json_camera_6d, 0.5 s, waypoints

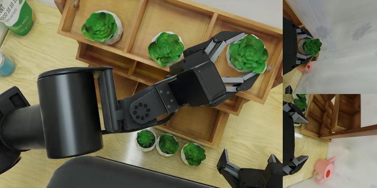R 258 139 748, 7 -65 76, 99 11 0, 107. L 170 -64 503, 86 -43 27, 44 90 4, 57. Camera 906, 0 -23 -97
{"right": {"position": [0.258, 0.139, 0.748], "rotation": [0.088, -0.754, -0.650, 0.993, 0.114, 0.002], "gripper": 0.107}, "left": {"position": [0.170, -0.064, 0.503], "rotation": [0.255, -0.087, -0.963, 0.439, 0.898, 0.035], "gripper": 0.057}}

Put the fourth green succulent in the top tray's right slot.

{"right": {"position": [0.258, 0.139, 0.748], "rotation": [0.088, -0.754, -0.650, 0.993, 0.114, 0.002], "gripper": 0.107}, "left": {"position": [0.186, -0.072, 0.525], "rotation": [0.341, -0.132, -0.931, 0.438, 0.898, 0.033], "gripper": 0.045}}
